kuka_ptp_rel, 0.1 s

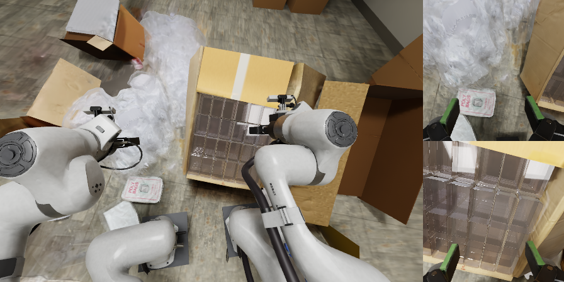R joints -4 -63 -7 -160 -3 127 -5, 351 -285 590, 50 -2 -87, -1 -100 2, 91. L joints 5 -64 7 -161 2 125 10, 344 274 581, 47 -1 -88, -1 -100 1, 91. Camera 74 -2 1110, 42 -10 -90, -12 -99 6

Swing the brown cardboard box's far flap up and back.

R: PTP_REL {A1 -0.41, A2 0.83, A3 0.09, A4 -1.30, A5 -0.19, A6 3.91, A7 0.57}
R: GRIP(75.9)
